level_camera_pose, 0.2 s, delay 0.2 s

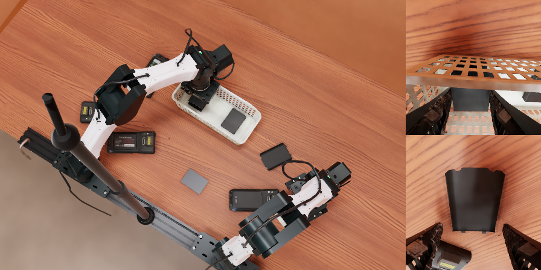R 304 1367 197, -1 100 0, 48 0 -88, 78. L -3 1345 533, 2 100 2, 85 -1 -53, 52. Camera 1394, 0 96 28, 100 0 0
R576842299499600500548500412078 L499836383502600502585499447052

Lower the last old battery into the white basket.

L498840381500600500585500447045
